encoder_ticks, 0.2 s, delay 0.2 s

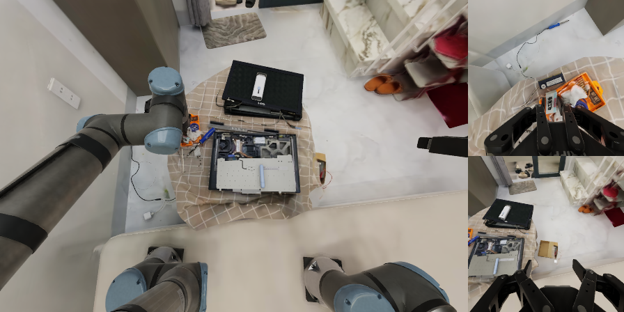R joints -72 -54 -111 -78 81 15, 374 -370 325, 48 -1 -88, 0 -100 1, 88. L joints -85 -97 -114 -58 101 -67, 499 266 30, -1 20 -98, 95 -31 -7, 32. Camera 228 23 628, 32 4 -95, 5 -100 -3
1225,1438,788,1158,2972,2221,88,1079,939,755,1385,3202,1281,32

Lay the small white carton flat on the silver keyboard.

1225,1438,788,1158,2972,2221,88,1079,939,755,1385,3202,1281,20
